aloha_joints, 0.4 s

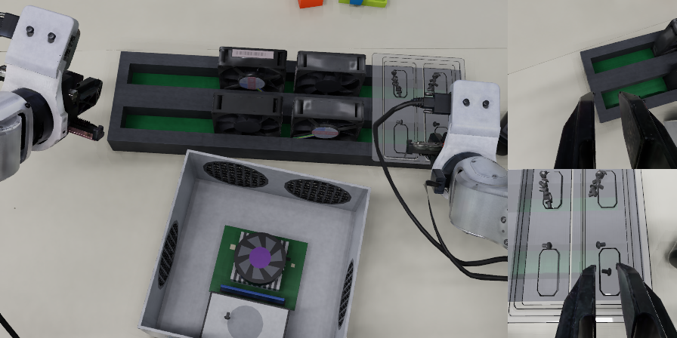R joints -46 -51 36 1 95 39 -50, 380 -174 51, 67 -2 -74, -3 -100 0, 16. L joints -56 66 -18 5 -76 70 4, 385 219 154, 69 -23 -69, -31 -95 1, 17. Camera 89 35 721, 34 1 -94, 4 -100 0
[-0.976, 1.157, -0.309, 0.086, -1.324, 1.218, 0.067, 0.21, -0.803, -0.882, 0.635, 0.019, 1.659, 0.688, -0.865, 0.19]

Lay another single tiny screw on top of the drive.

[-0.976, 1.157, -0.309, 0.086, -1.324, 1.218, 0.067, 0.22, -0.792, -0.879, 0.642, 0.021, 1.645, 0.684, -0.856, 0.19]
